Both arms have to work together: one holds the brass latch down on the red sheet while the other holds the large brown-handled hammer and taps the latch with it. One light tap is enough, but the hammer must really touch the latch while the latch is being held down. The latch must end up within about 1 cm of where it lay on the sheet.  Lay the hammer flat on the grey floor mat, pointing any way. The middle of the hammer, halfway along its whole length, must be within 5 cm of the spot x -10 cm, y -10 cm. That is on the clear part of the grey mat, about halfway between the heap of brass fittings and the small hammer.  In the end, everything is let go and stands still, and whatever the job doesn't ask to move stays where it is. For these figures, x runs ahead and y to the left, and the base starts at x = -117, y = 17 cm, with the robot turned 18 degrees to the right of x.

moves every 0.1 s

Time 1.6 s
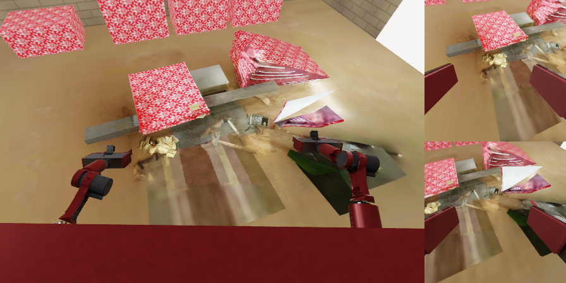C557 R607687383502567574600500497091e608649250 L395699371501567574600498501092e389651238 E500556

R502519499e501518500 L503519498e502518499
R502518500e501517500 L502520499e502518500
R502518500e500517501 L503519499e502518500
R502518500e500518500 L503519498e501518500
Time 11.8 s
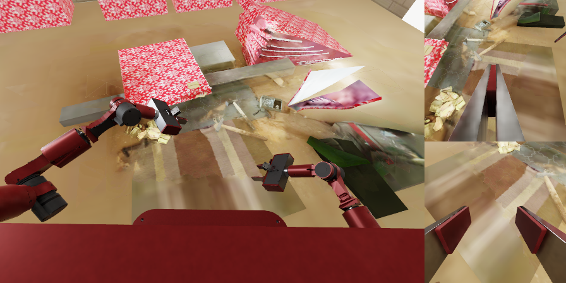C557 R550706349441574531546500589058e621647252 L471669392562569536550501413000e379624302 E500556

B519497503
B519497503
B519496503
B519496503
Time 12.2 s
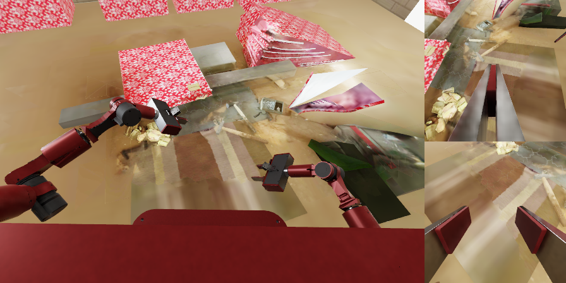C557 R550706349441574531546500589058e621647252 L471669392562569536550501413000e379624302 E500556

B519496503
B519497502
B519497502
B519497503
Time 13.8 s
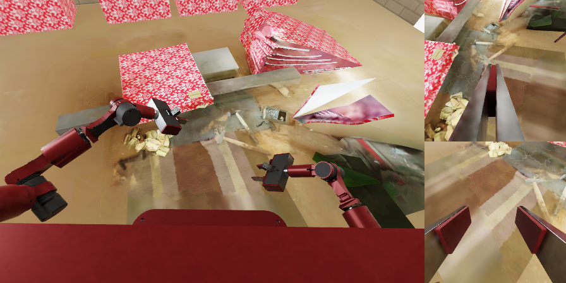C557 R550706349441574531546500589058e621647252 L471669392562569536550501413000e379624302 E500556

B518497503
B518496503
B518496503
B519496503
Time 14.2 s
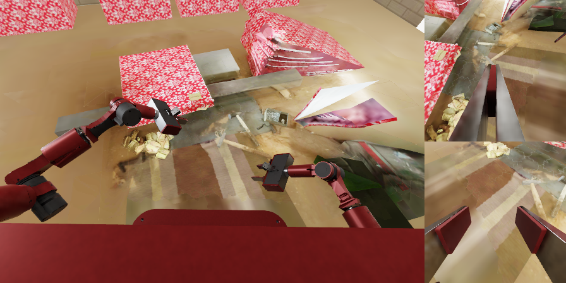C557 R550706349441574531546500589058e621647252 L471669392562569536550501413000e379624302 E500556

B519496503
B519497503
B519497503
B519497503
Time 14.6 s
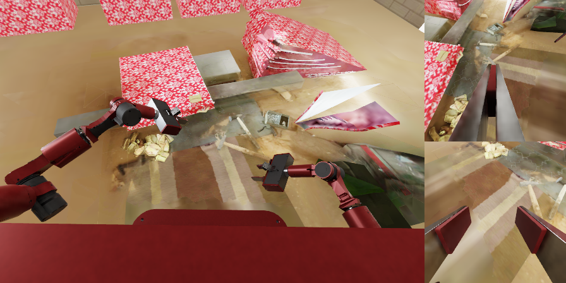C557 R550706349441574531546500589058e621647252 L471669392562569536550501413000e379624302 E500556

B519496503
B519496502
B519496502
B519496503
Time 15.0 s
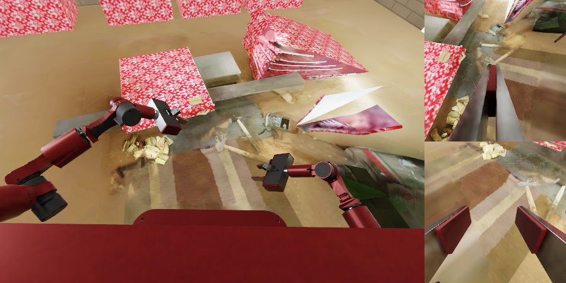C557 R550706349441574531546500589058e621647252 L471669392562569536550501413000e379624302 E500556

B519497503
B518497503
B518497503
B518496503
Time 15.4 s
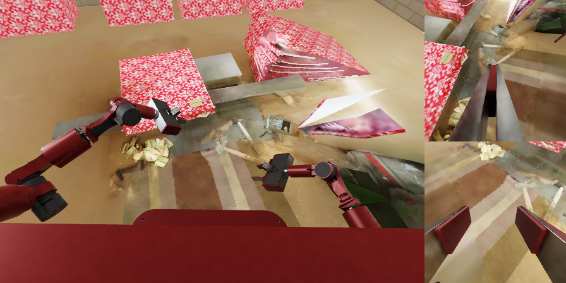C557 R550706349441574531546500589058e621647252 L471669392562569536550501413000e379624302 E500556

B519496503
B519496503
B519497502
B519497503
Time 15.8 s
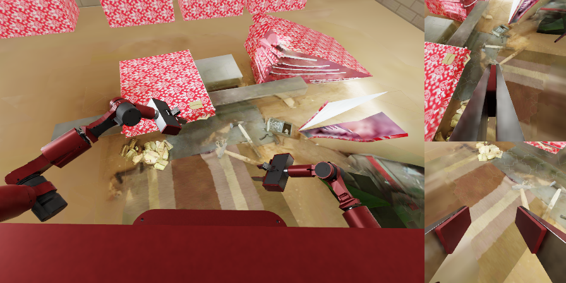C557 R550706349441574531546500589058e621647252 L471669392562569536550501413000e379624302 E500556

B519497503
B519496503
B519496503
B519496503
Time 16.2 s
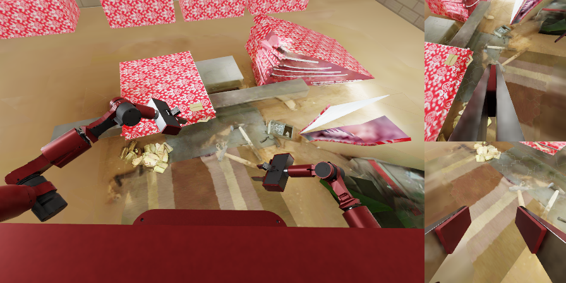C557 R550706349441574531546500589058e621647252 L471669392562569536550501413000e379624302 E500556

B519496502
B518497502
B518497503
B518497503
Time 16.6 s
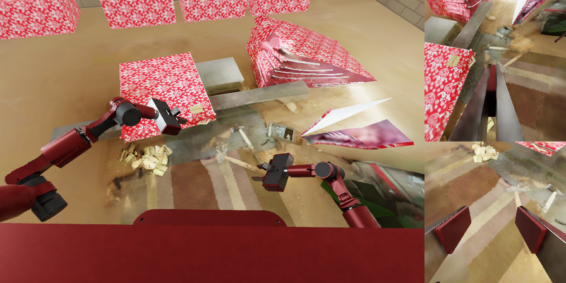C557 R550706349441574531546500589058e621647252 L471669392562569536550501413000e379624302 E500556

B519496503
B519496503
B519496503
B519496503
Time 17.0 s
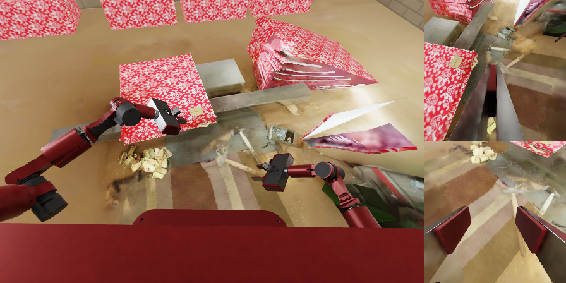C557 R550706349441574531546500589058e621647252 L471669392562569536550501413000e379624302 E500556

B519496503
B519497503
B519497503
B519497503
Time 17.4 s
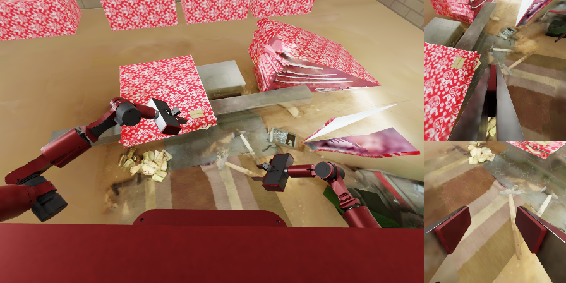C557 R550706349441574531546500589058e621647252 L471669392562569536550501413000e379624302 E500556

B519496503
B519496502
B518496502
B518496503
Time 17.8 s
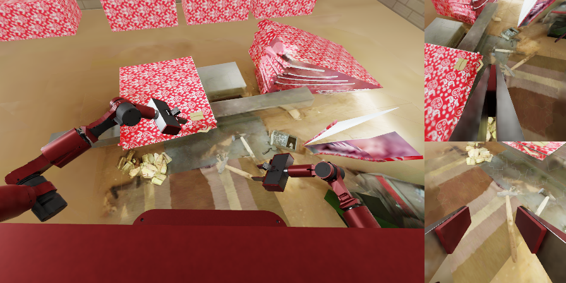C557 R550706349441574531546500589058e621647252 L471669392562569536550501413000e379624302 E500556

B518497503
B519497503
B519497503
B519496503
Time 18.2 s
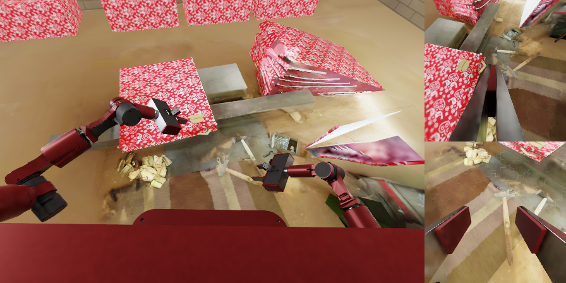C557 R550706349441574531546500589058e621647252 L471669392562569536550501413000e379624302 E500556

B519496503
B519496503
B519496503
B519497502
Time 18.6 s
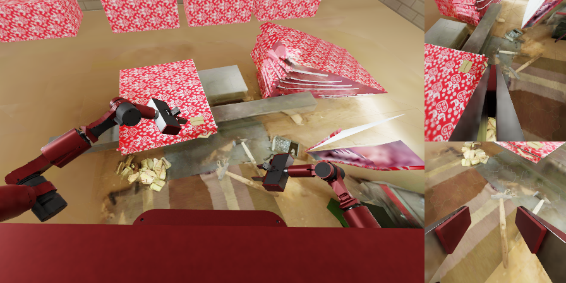C557 R550706349441574531546500589058e621647252 L471669392562569536550501413000e379624302 E500556

B518497502
B518497503
B518496503
B519496503
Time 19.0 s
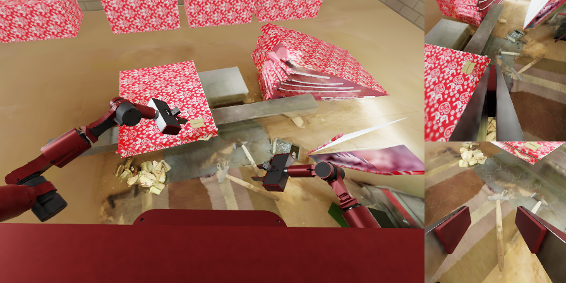C557 R550706349441574531546500589058e621647252 L471669392562569536550501413000e379624302 E500556

B519496503
B514497502
B509498501
hold
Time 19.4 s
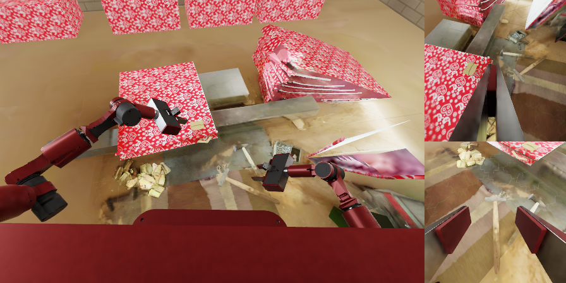C557 R550706349441574531546500589058e621647252 L471669392562569536550501413000e379624302 E500556

hold
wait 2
R500508500e500508500 L500508500e500506501
R500515500e500515500 L500515500e500513501
R500518500e500518500 L500517500e501517501
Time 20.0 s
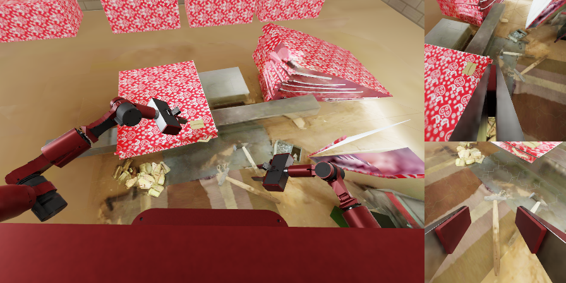C557 R550706349441574531546500589058e621647252 L472669392562569536549501413000e379624302 E500556

R500517500e500518500 L500517500e501517501
R500517500e500518500 L500518500e501517501
R500518500e500518500 L500518500e501518501
R500518500e500518500 L500517500e501518501
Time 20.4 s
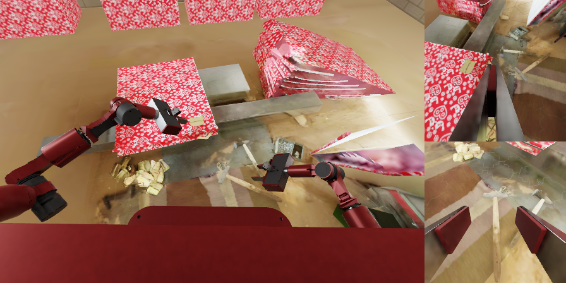C557 R550706349441574531546500589058e621647252 L472669392562569536549501413000e379624302 E500556

R500518500e500518500 L500518500e501517501
R500518500e500518500 L500518500e501517501
R500518500e500518500 L500518500e501517501
R500518500e500518500 L500518500e501518501
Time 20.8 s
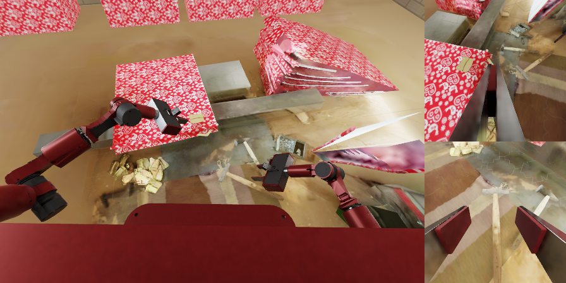C557 R550706349441574531546500589058e621647252 L472669392562569536549501413000e379624302 E500556

R500517500e500518500 L500517500e501518501
R500517501e500518500 L500518500e501517501
R500518500e500518500 L500518500e500517501
R500518500e500518500 L500517500e501517501
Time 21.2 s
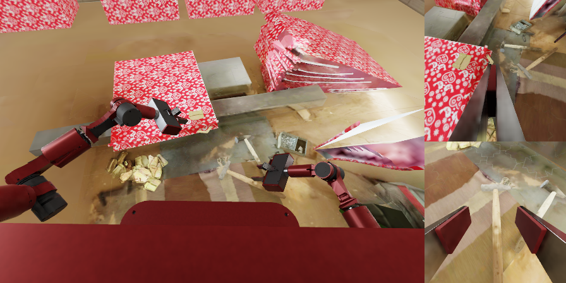C557 R550706349441574531546500589058e621647252 L472669392562569536549501413000e379624302 E500556

R500518500e500518500 L500518500e501518501
R500518500e500518500 L500518500e501518501
R500518500e500518500 L500518500e501518501
R500518500e500518500 L500518500e501517501
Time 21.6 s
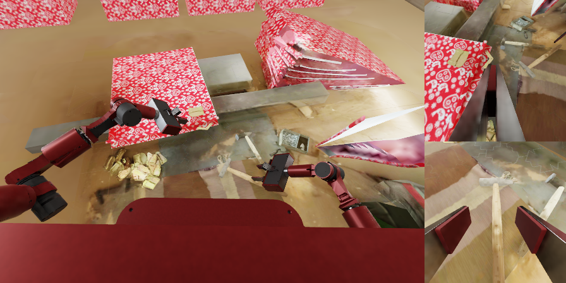C557 R550706348441574531546500589058e621647252 L472669392562569536549501413000e379624302 E500556

R500518500e500518500 L500518500e501517501
R500517500e500518500 L500517500e501518501
R500518500e500518500 L500517500e501518501
R500512500e500512500 L500512500e501511501
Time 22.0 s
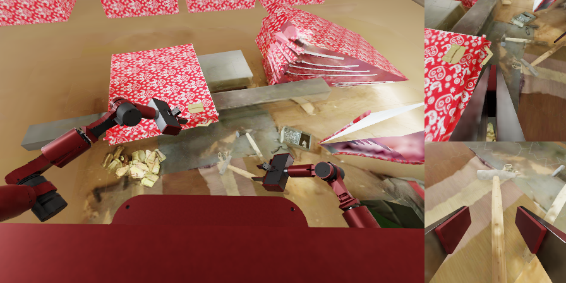C557 R550706348441574531546500589058e621647252 L472669392562569536549501413000e379624302 E500556

R500505500e500506500 L500506500e501505501
R500503500e501504500 L500503500e501503501
R500503500e501505500 L500503500e500504502
R500503501e501506500 L500503500e500504502
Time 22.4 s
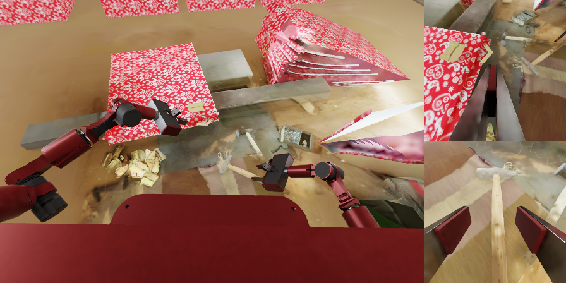C557 R550706348440574531546500589058e621647252 L472670392562569536549501413000e379624302 E500556

R500504500e500505500 L500504500e501504501
R500502500e500504500 L501503500e501503501
R500503500e501504500 L500503500e500503502
R500503500e501505500 L500503500e500504502
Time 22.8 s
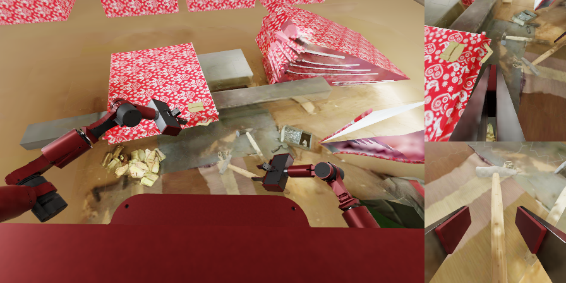C557 R550707349441574531546500589058e621647252 L472670392562569536550501413000e379624302 E500556

R500503500e501506500 L500503500e500505502
R500504500e500505500 L500503501e500504501
R500503500e500504500 L500503500e500503501
R500503500e501505500 L500503500e500504501
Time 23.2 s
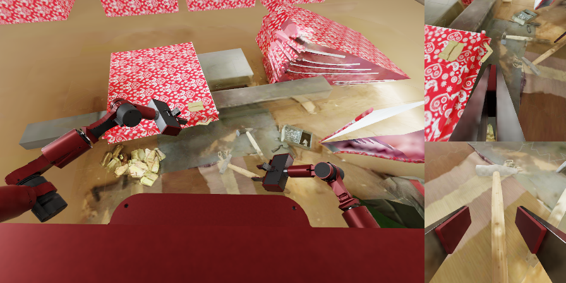C557 R550707348441574531546500589058e621647252 L472670392562569536550501413000e379624302 E500556

R500503500e501506500 L500503500e500505502
R500504500e500505500 L500503500e500504501
R500503500e500504500 L500503500e500503501
R500502500e501505500 L500503500e500504501
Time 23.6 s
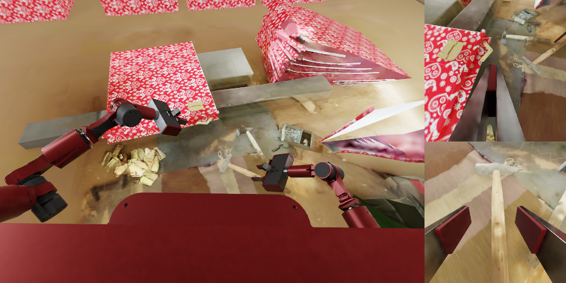C557 R550706348441574531546500589058e621647252 L472669392562569536550501413000e379624302 E500556

Re501504500 Le500503501
Re500502500 Le501502501
Re500500500 Le501500501
Re500500500 Le501500501
Re500500500 Le501500501
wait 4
R500506502
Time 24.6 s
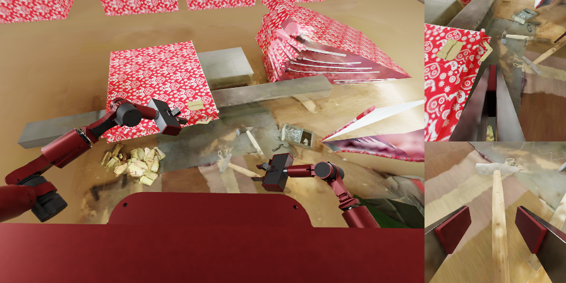C557 R550706348440574531546500589058e621647252 L472669392562569536549501413000e379624302 E500556

R500512505
R501519505
R500523504
R500519503
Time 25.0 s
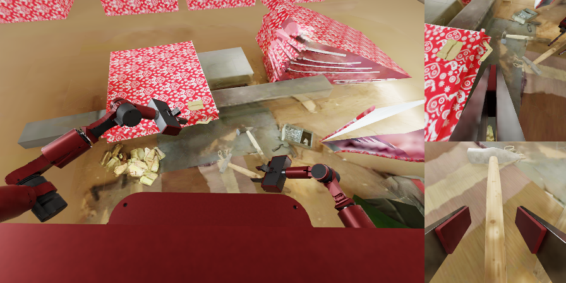C557 R551714350441574531546500589058e619647254 L472669392562569536549501413000e379624302 E500556

R500514502
R500510500
R500507500
R500504500500499500460
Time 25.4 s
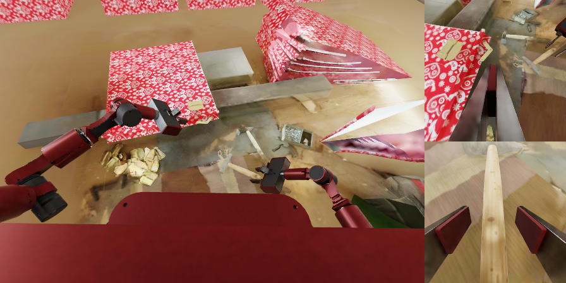C557 R551718351441574531546500589046e618648254 L472669392562569536549501413000e379624302 E500556

R499502500500499500460
R500501500500500500467
R500501500500500500474
R499500500500500500474
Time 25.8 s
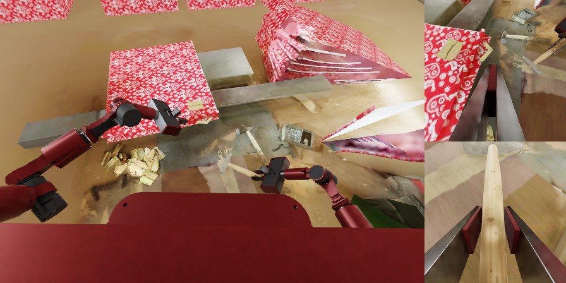C557 R551718351440574531546500589027e618647255 L472669392562569536549501413000e379624302 E500556

R500500500500500500474
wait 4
R500496500
R500490501
R500479502502499499490
R499469504503499498490
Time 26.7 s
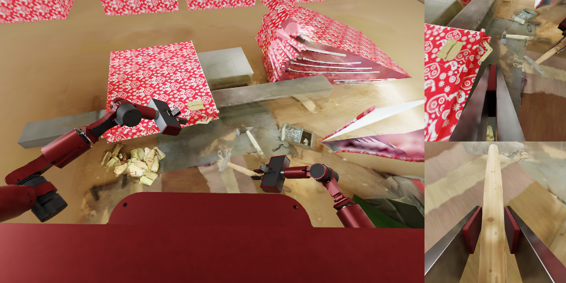C557 R550712350441575530544499590027e619647254 L472669392562569536549501413000e379624302 E500556

R497458510509498495490
R495451514514496493490
R493449520519495490490
R491448526524494488490
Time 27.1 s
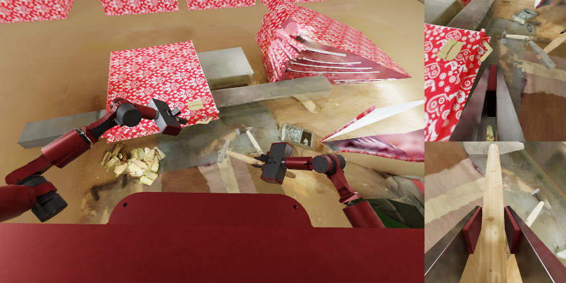C557 R547691357448573545537472589027e622646256 L472669392562569536549501413000e379624302 E500556

R490453528526493487490
R490459528526493486490
R489463528526493486490
R488465528527493487490
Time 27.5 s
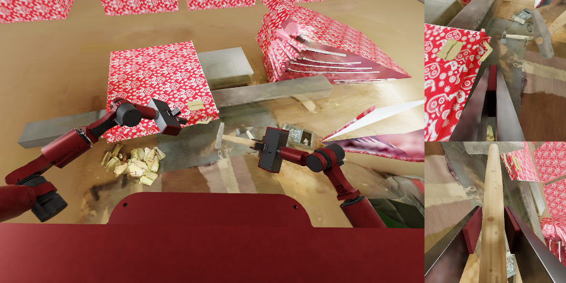C557 R543674370457561567517433572027e622645259 L472669392562569536549501413000e379624302 E500556

R489468527526493487490
R490471527525493487490
R491475524523494489490
R492479520520495490490
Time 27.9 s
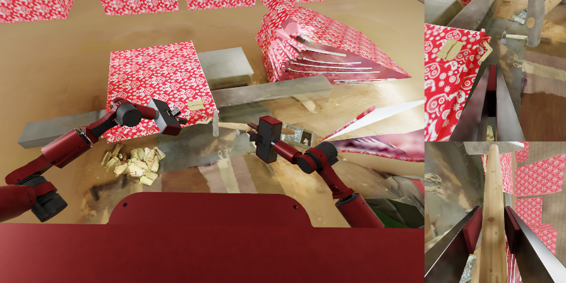C557 R539662381459542581495410544027e621645263 L472669392562569536549501413000e379624302 E500556

R493484516516496492490
R494487514513497494490
R497491509509498496490
R498494506505498497490
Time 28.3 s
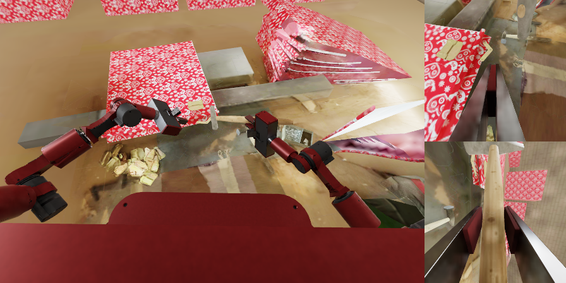C557 R537657386458531585486405528027e621644265 L472669392562569536549501413000e379624302 E500556

R498497503
R499498501
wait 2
B505501500
B509503500
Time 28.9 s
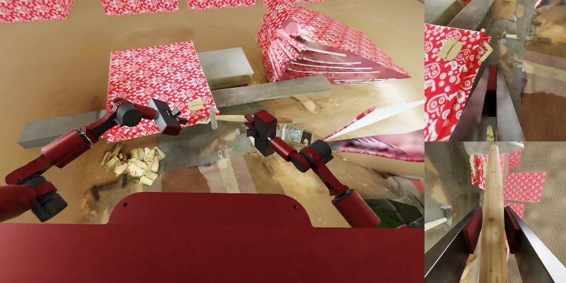C557 R536657386458531585484405526027e621644266 L472669392562569536549501413000e379624302 E500556

B514505500
B516507500
B517508500
B517509500
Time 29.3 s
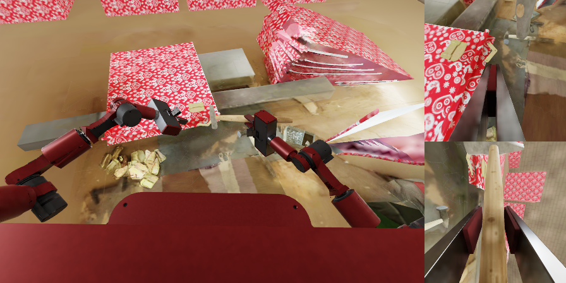C557 R536657386458531585485405526027e621644266 L472669392562569536549501413000e379624302 E500556

B517509500
B517508500
B517508500
B517508500
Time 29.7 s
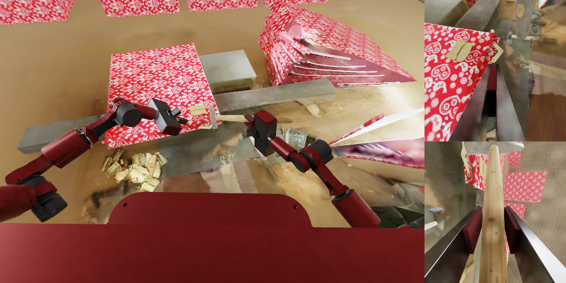C557 R536657386458531585485405526027e621644266 L472669392562569536549501413000e379624302 E500556

B517508500
B517508500
B517508500
B517508500
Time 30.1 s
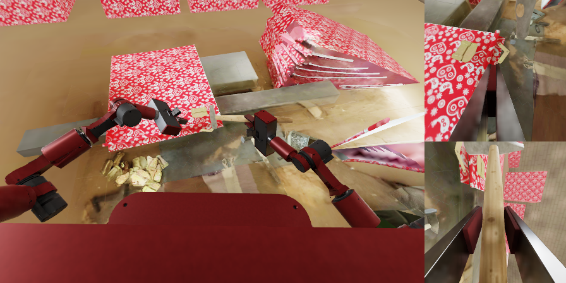C557 R536657386458531585485405526027e621644266 L472669392562569536549501413000e379624302 E500556

B517508500
B517508500
B517509500
B517509500
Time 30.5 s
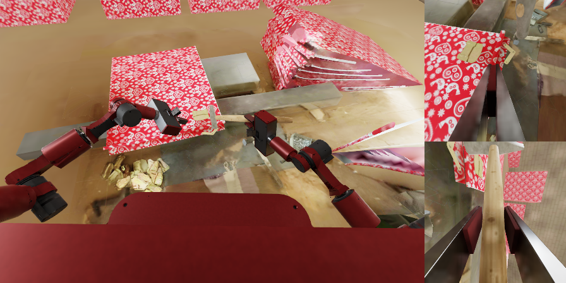C557 R536657386458531585485405526027e621644266 L472669392562569536549501413000e379624302 E500556

B517509500
B517508500
B517508500
B517508500
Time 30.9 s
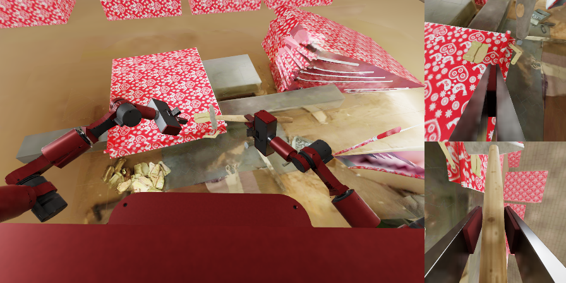C557 R536657386458531585485405526027e621644266 L472669392562569536549501413000e379624302 E500556

B517508500
B517508500
B517508500
B516508500
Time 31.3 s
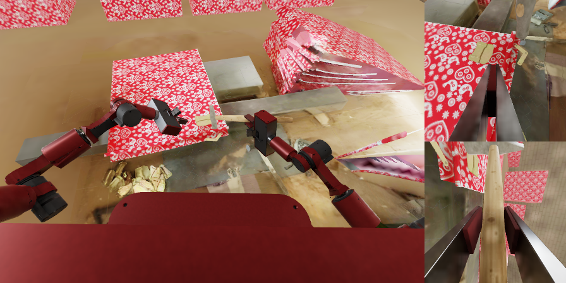C557 R536657386458531585485405526027e621644266 L472669392562569536549501413000e379624302 E500556

B517508500
B517508500
B517508500
B517509500
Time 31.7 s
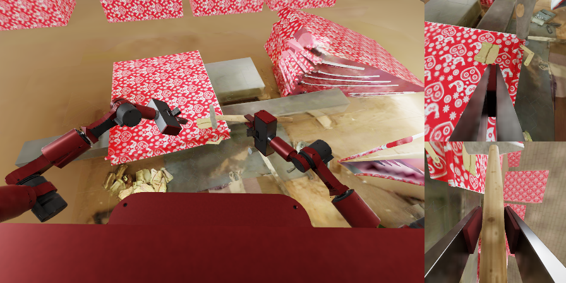C557 R536657386458531585485405526027e621644266 L472669392562569536549501413000e379624302 E500556

B517509500
B517509500
B512506500
B508504500
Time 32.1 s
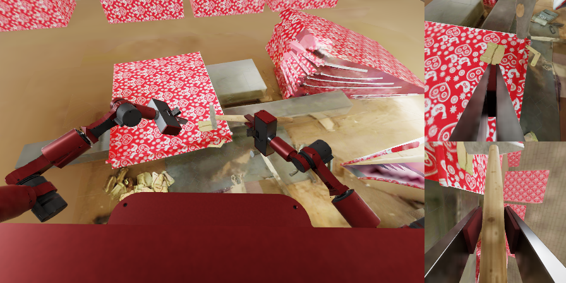C557 R536657386458531585485405526027e621644266 L472669392562569536549501413000e379624302 E500556

hold
hold
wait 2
R499502503 L504503502
R498503505 L507504504
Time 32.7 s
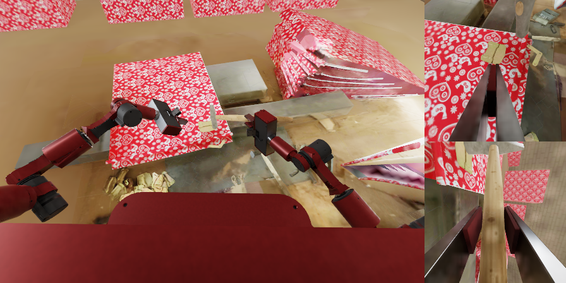C557 R537657387458531586484405526027e621643267 L472670392562569536550501413000e381624303 E500556

R496505510 L514507509
R494507514 L520511513
R493508517501500501490 L526517516499501500500
R492509520 L531521519
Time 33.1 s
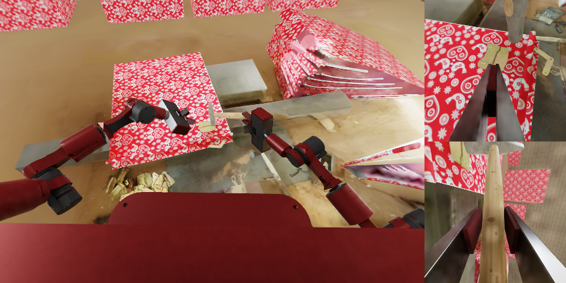C557 R535660394458530586485405526027e618642271 L481677398562570535549500413000e391622307 E500556

R493508517 L529523517
R494506513 L526523514
R496504509 L518521510
R497503506 L512518507
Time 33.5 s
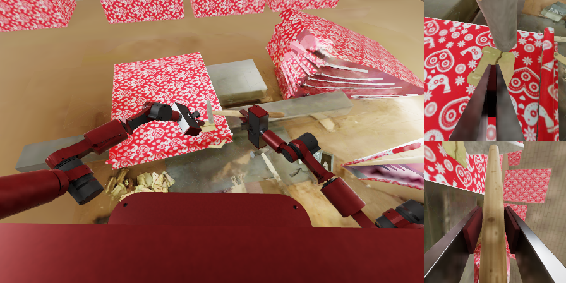C557 R533663399458530586485404526027e615641275 L491687403562570535549500413000e405617311 E500556

R499501502 L507513504
L505508501
L501504500
L501501500
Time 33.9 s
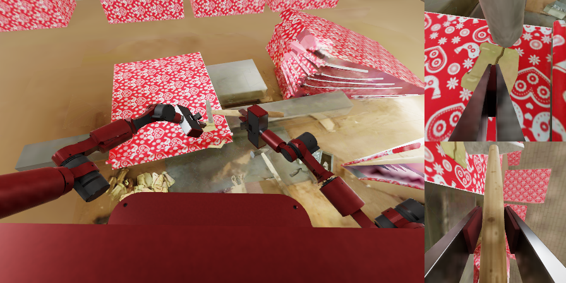C557 R532663399458529586485404525027e615641276 L492690404562570535549500413000e409615312 E500556

hold
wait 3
L500502500
L499504499
L499505498
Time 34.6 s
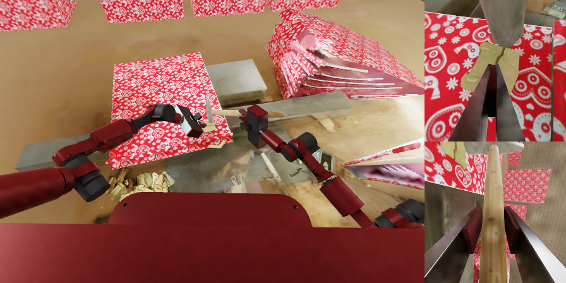C557 R532663399458529586485404525027e615641276 L492690404563570535549500413000e409615312 E500556

L499506498
L499506498
L499506498
L499504498
